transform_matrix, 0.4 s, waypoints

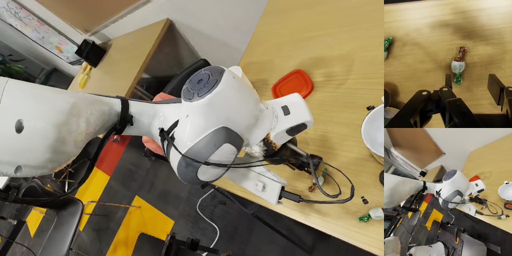R 425 -273 63, -1 -1 -100, 34 94 -2, 50. Camera 229 -514 604, 37 71 -60, 26 -70 -67
matrix: -0.941 0.338 -0.010 0.425 0.338 0.941 -0.015 -0.273 0.004 -0.017 -1.000 0.063; gripper: 0.050

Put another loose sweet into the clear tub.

matrix: -0.917 0.400 -0.002 0.421 0.400 0.917 0.004 -0.285 0.003 0.002 -1.000 0.051
